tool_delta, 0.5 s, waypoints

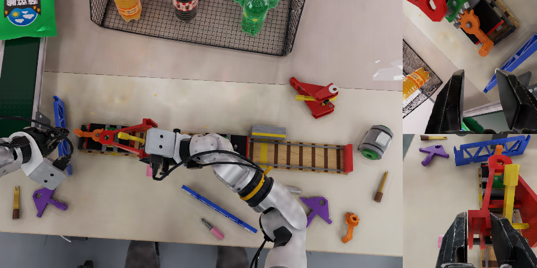R -122 746 158, -84 54 4, 6 2 100, 20. L -295 723 189, 31 84 44, -72 51 -48, 29. Camera 850, 0 97 26, 100 0 0

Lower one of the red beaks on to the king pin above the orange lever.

R494515509496504500480 L498499492507502490501
